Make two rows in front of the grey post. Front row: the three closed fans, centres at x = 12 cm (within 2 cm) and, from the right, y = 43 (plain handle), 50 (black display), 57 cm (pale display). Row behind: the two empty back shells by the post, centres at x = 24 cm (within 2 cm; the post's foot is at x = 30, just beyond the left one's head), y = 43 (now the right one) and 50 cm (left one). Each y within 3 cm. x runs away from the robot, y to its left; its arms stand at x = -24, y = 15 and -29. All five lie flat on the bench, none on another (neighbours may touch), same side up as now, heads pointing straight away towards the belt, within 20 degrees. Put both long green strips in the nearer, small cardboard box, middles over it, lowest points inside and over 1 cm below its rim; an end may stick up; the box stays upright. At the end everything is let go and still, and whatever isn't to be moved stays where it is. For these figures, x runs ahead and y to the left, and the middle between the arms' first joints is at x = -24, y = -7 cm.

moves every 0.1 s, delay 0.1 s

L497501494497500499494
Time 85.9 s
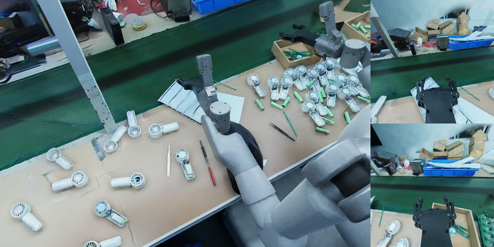C560 R600688469442525577580504559071e678685348 L503693416467529590594501534071e556686285

L495502488494500499494
L488501476488500498500
L485503466483500496500
L479500460481500496500
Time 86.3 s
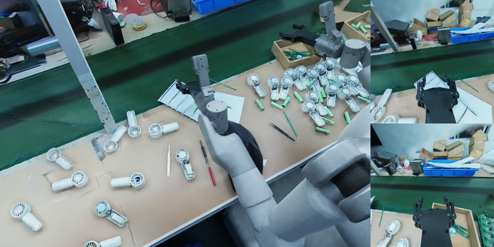C560 R600688469442525577580504559071e678685348 L500695409469542585594502533066e553685283

L479500458480500496500
L477499458480500497500
L479499459481500496500
L478499459481500496500
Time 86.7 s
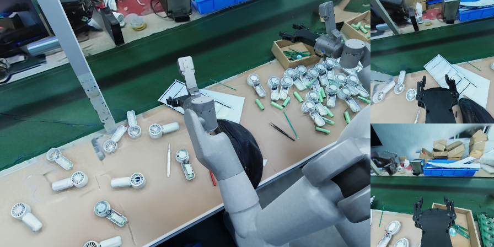C560 R600688469442525577580504559071e678685348 L493697392474567570595504532065e539678279

L475504452476501497500e414417463
L473507447473500496500e423407470
L470507443472499497500e435405478
L468505444474499497500e451411486
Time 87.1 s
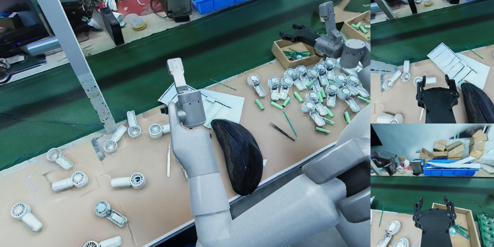C560 R600688469442525577580504559071e678685348 L489698379481582553596504529065e517658270

L468501451478498499500e468425494
L473499466486499500500
L482500476491500499500
L483501478491500498500
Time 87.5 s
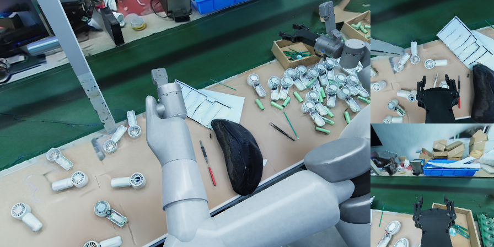C560 R600688469442525577580504559071e678685348 L480700362484594530596507528065e504632267

L484501479491500498500
L476501482496500500500
L471502485501500501500
L469507486505500500500
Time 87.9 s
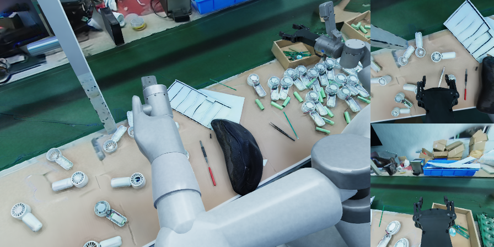C560 R600688469442525577580504559071e678685348 L474701355487597521596507526065e502622268

L467510487507500500500
L458514490514500502500
L452517495521500503500
L449520491521500504500
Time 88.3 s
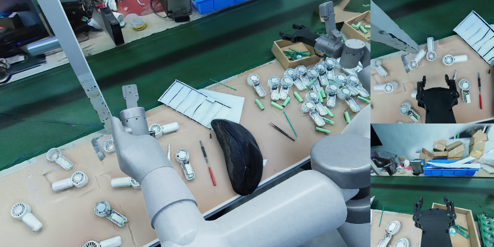C560 R600688469442525577580504559071e678685348 L458704353485590541597504525065e504620263

L450520491521500504500
L458518493518500503500
L465517494515500502500
L476513497510500501500
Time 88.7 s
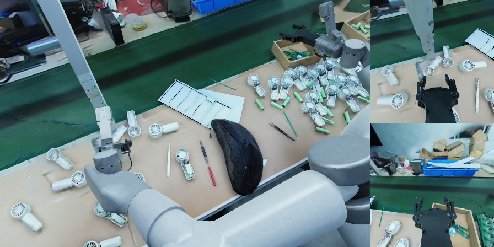C560 R600688469442525577580504559071e678685348 L439710352481573566597502525065e504623264

L483511496506499501500
L492505499503500500500
L498503499
hold
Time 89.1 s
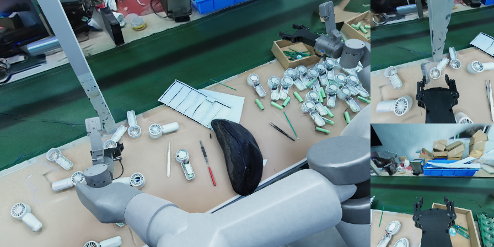C560 R600688469442525577580504559071e678685348 L433713351480567571597501526065e503628268

hold
hold
L500505503
L500510506
L500517510
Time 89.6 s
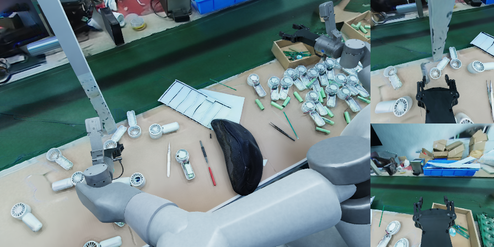C560 R600688469442525577580504559071e678685348 L433714351480567571597501526065e503629268

L499523510500499500500
L499522509
L499519506
L499513503
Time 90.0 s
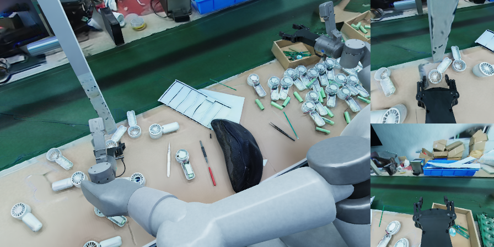C560 R600688469442525577580504559071e678685348 L432721355480567571596501527065e503635274

L500509502
L500505500500500500460
L501503500500501500460
L501502499500501500460
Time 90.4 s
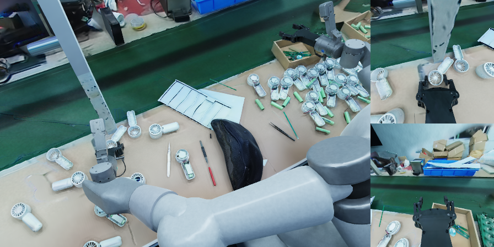C560 R600688469442525577580504559071e678685348 L431724357480567572596501527050e503637277

L500502499500500500460
L500502499500500500460
L501502499499500500460
L502494495
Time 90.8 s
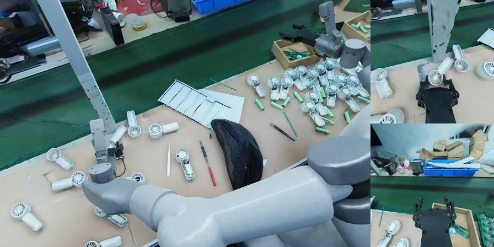C560 R600688469442525577580504559071e678685348 L431724357480567572596501526047e503637277

L503485492
L501480490
L500480492
L500489496
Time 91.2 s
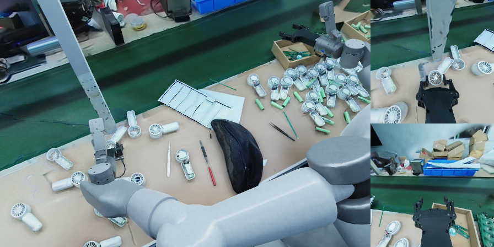C560 R600688469442525577580504559071e678685348 L433719354480568571597501526047e503633272

L499495499
hold
hold
hold
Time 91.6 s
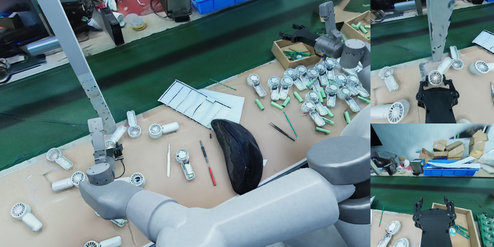C560 R600688469442525577580504559071e678685348 L433718353480567571597501526047e503631271

hold
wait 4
L505500496
L509500492500501500490
L517500484500504500490
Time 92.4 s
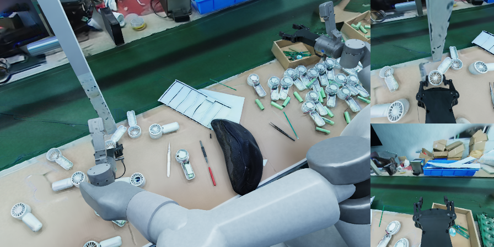C560 R600688469442525577580504559071e678685348 L434717352480567571596501526047e503630269

L523500479500505500490
L523507478500504500490
L520512482500503500490
L513517489
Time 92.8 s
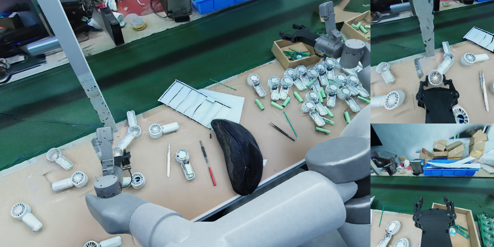C560 R600688469442525577580504559071e678685348 L441718346484566573598501521047e504626263

L505518495
L501514499
L501510499
L500505499500501500514
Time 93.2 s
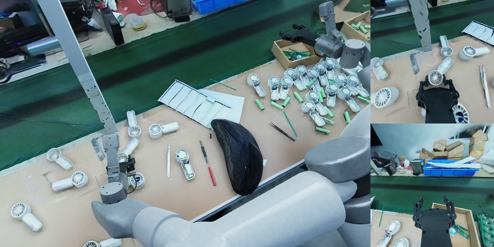C560 R600688469442525577580504559071e678685348 L444723344484567573598501520047e504628263

L501503500499501500512
L501501500499500500510
hold
hold
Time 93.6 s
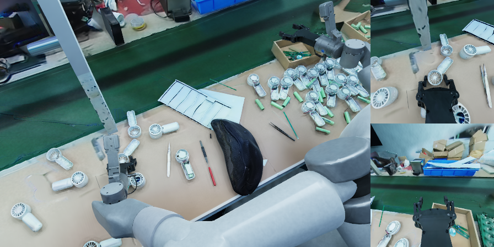C560 R600688469442525577580504559071e678685348 L444724343485567572598501520057e504628264

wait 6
L500494497
L501488494
L502475489
L503465486499501501500
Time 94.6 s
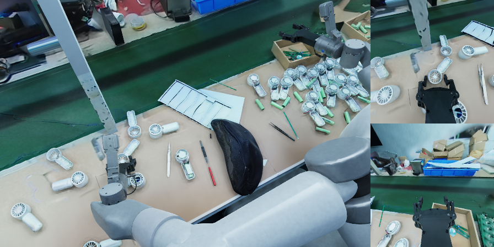C560 R600688469442525577580504559071e678685348 L444721342485567572598501520057e505625262

L503475494490505505500
L504489506482510508500
L505492517482511507490
L504494517482511507490
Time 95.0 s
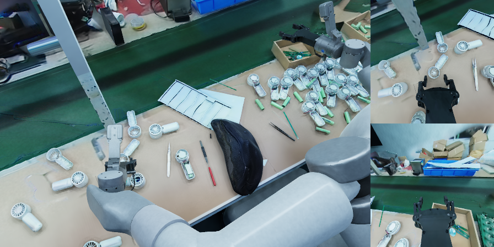C560 R600688469442525577580504559071e678685348 L446714339486579559599511510056e506618258

L505496518483512506493
L505496519484512504500
L504497518484511503500
L503498517484511503500
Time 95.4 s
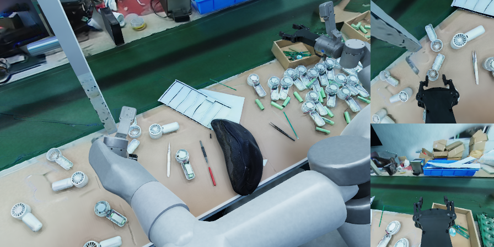C560 R600688469442525577580504559071e678685348 L447714343488592537598518489048e503623264

L504498517485512502500
L504499516484512501500
L504499514484512501500
L504499515485512500500
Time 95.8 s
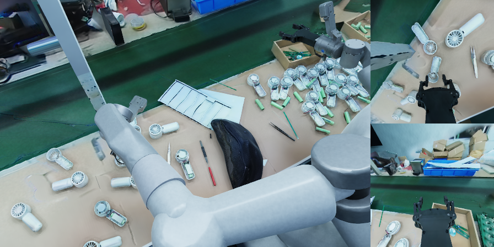C560 R600688469442525577580504559071e678685348 L449714348490598515593515467048e500628277

L503500513487510500500
L503500512488509500500
L502500508490508499500
L502499508491507499500
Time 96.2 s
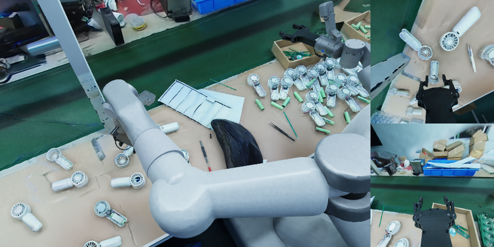C560 R600688469442525577580504559071e678685348 L450714352491600497588506452048e499629291

L501500505493505499500
L502500506494504499500e501492521
L500500502497502500500e500492513
L497498501
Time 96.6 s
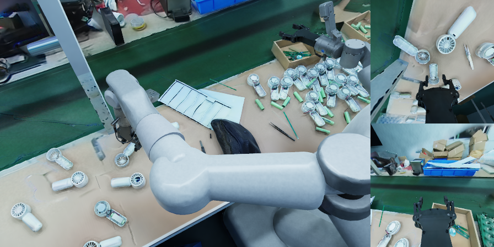C560 R600688469442525577580504559071e678685348 L451714354493599489584500446048e500628300

hold
hold
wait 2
L499505500
L499510499500501500500
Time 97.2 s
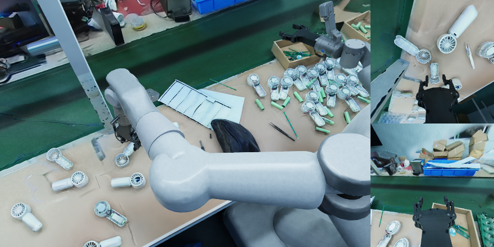C560 R600688469442525577580504559071e678685348 L450714354492599489584501446048e500627301

L499518498
L500523498
L500522497
L500518497e502502509
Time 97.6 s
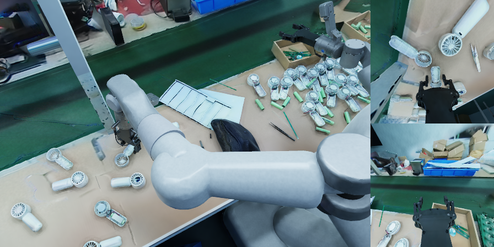C560 R600688469442525577580504559071e678685348 L449720354492599489583501445048e500630303

L500512499e501499508
L498506498
L500502500500500500460
L500501499500500500460
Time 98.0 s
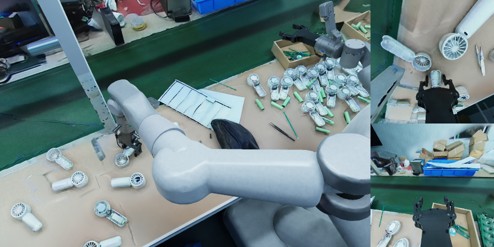C560 R600688469442525577580504559071e678685348 L449724354492599489584501445042e501630305

L500501499499500500464
L500501499499500500472
L501501499500500499472
L501501499500500499472
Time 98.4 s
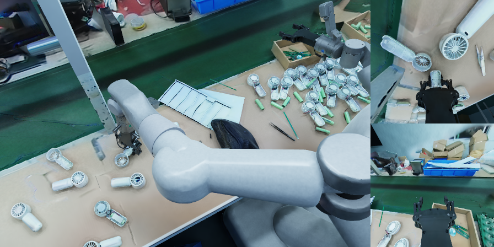C560 R600688469442525577580504559071e678685348 L449725354492599489584500445029e501630305

L500493499
L500485499
L499480501
L499481501
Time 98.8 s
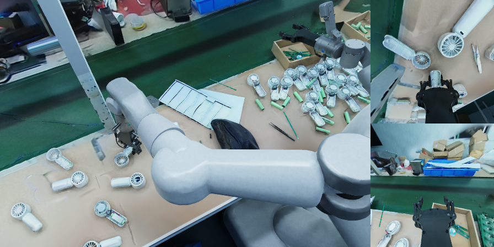C560 R600688469442525577580504559071e678685348 L450721353493599488584499445029e500629304

L499488501
L499495500e499493500
Le499494501
L498498500
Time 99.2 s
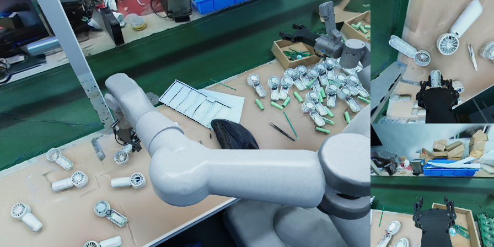C560 R600688469442525577580504559071e678685348 L450718353493599488584499445029e500626303

L498499501
hold
hold
hold
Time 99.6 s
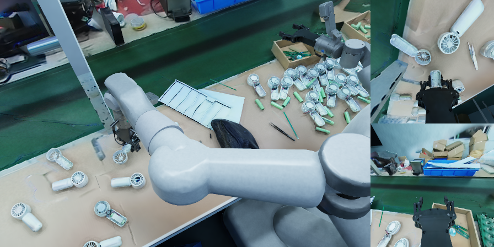C560 R600688469442525577580504559071e678685348 L449717353493599488584500445029e500625303

hold
L500500499500506500490
L500499499500511499490
L500499497501520498490
L500499495501528497490
L500499493501535497490
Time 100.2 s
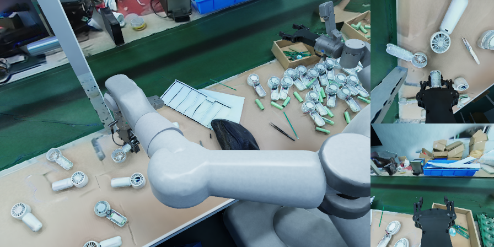C560 R600688469442525577580504559071e678685348 L450718353493599491569498427029e499625301

L500499494502539498490
L500499494502536498490
L500499494501532499490e498491491
L500499495501529500490
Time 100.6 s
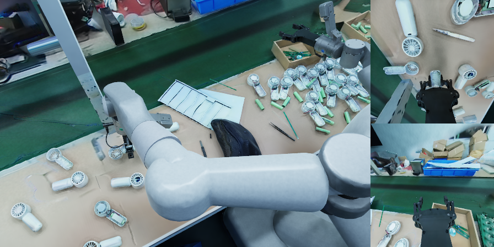C560 R600688469442525577580504559071e678685348 L450718352493600498522499402029e498623295

L500499495501527500490
L500499495501526500490
L500499496501526500490
L501499496501525500490
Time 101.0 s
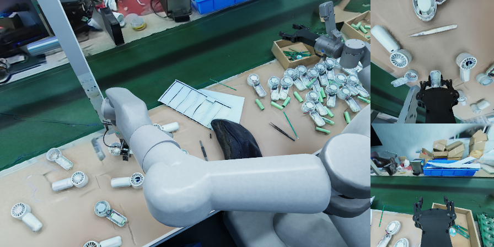C560 R600688469442525577580504559071e678685348 L450717350493600502481501402029e498620292

L501500496501525500490
L500500496501525501490
L499499496501524501490
L499499497501523501490
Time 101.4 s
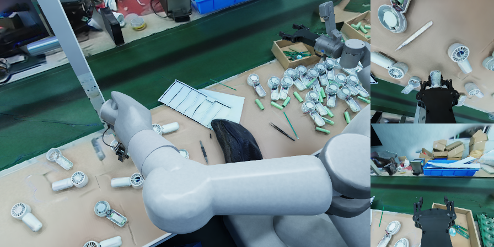C560 R600688469442525577580504559071e678685348 L450718349493600506446501416029e498620290

L497499499502522501490
L493499502502519501490
L489499502501516501490
L485500503500514502490
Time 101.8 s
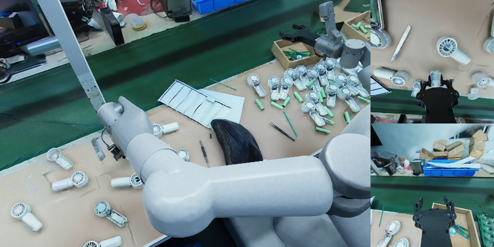C560 R600688469442525577580504559071e678685348 L448717349494599510424502435029e498619288

L484501504500512502490
L483502505501509502490
L482503505501508501490
L488508503500505501490e502502521
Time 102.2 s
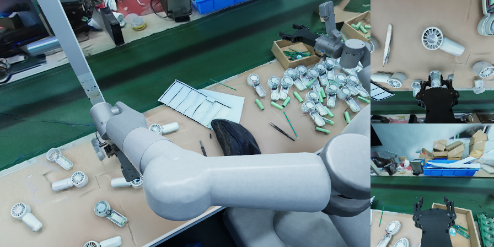C560 R600688469442525577580504559071e678685348 L442718351494599513413501451029e498620295

L493513500
L496512499499502501490
L498511499
L499510498
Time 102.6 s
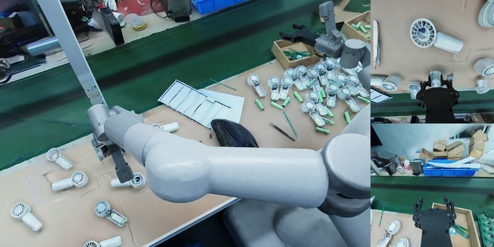C560 R600688469442525577580504559071e678685348 L439722352494599513411500454029e499621301

L499509499
L500505499500500500514
L500502499500500500512
L500501500500500500510
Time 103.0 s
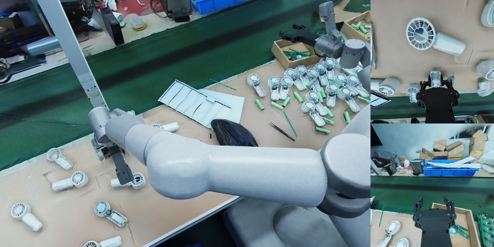C560 R600688469442525577580504559071e678685348 L439724352494599513411500454034e499623303

hold
hold
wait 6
L500492499
L501484499
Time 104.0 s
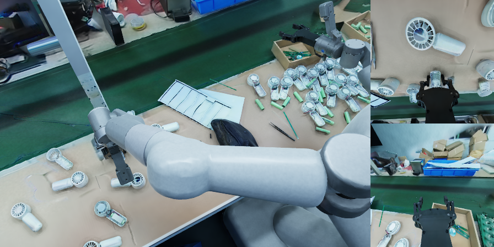C560 R600688469442525577580504559071e678685348 L439724352494599513411500454039e499623302

L505478502501492501500
L511478507503485502500
L518483513505481502500
L520488514506478502500
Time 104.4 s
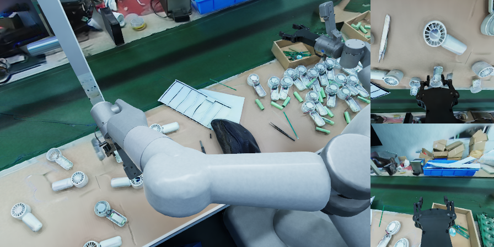C560 R600688469442525577580504559071e678685348 L442717353490599513419499441039e498619294

L523494514506475501525
L524496514506474501525
L525497514505473499516
L526497515504472497500
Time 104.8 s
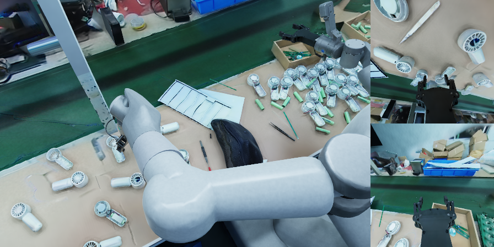C560 R600688469442525577580504559071e678685348 L449715358482597517443504418061e498619287

L526497516502471494500
L528498517500471490500
L527497518498471489500
L524497517496472488500
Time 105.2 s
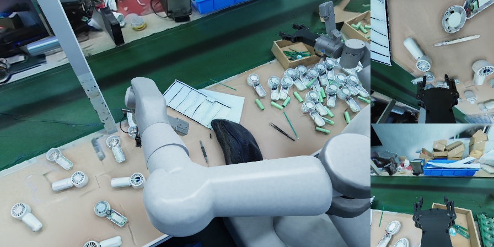C560 R600688469442525577580504559071e678685348 L461714365486598511490510401063e498620290

L520497515495476490500
L516498512495479492500
L512498509496485495500
L508499506497491497500
